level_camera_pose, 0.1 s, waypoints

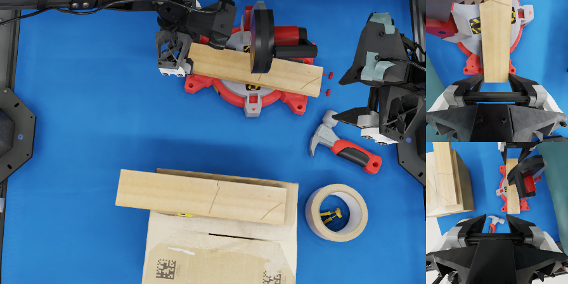R 215 571 203, -46 88 14, 24 -3 97, 53. L -38 725 351, 27 96 -6, -20 0 -98, 60. Camera 784, 1 97 23, 100 -1 0
R554643301454588514524497597053 L490681338527596494480500402060

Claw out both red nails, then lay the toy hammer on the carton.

R559650298454587515524496597054 L490681338526596494480499402045
